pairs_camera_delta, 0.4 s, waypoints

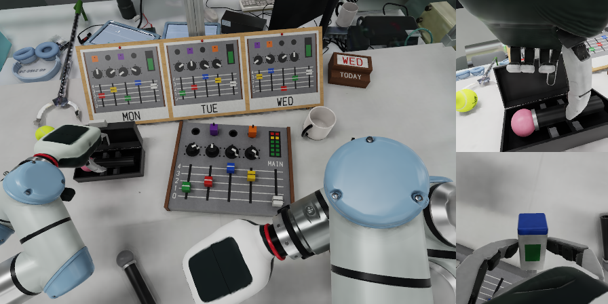R -5 271 500, 0 46 89, -93 34 -17, 31, tips 27 105 205, 30 150 206, 11 102 144, -14 105 142, -31 108 141. L -397 17 783, 3 37 93, -9 -92 37, 74, tips -34 81 217, -38 169 216, -14 98 148, 10 103 143, 26 109 141. Camera 779, 0 -46 -89

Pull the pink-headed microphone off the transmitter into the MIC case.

R: position x=+0 y=+0 z=+0 rotation rx=+0.0 ry=-0.1 rz=+0.0 grip=-31 thumb thumb_x=+0 thumb_y=+0 thumb_z=+0 index index_x=+0 index_y=+0 index_z=+0 | L: position x=+0 y=-9 z=-16 rotation rx=+0.1 ry=+0.0 rz=-0.1 grip=+7 thumb thumb_x=+0 thumb_y=+1 thumb_z=+0 index index_x=+0 index_y=+0 index_z=+0 little little_x=+0 little_y=+0 little_z=+0
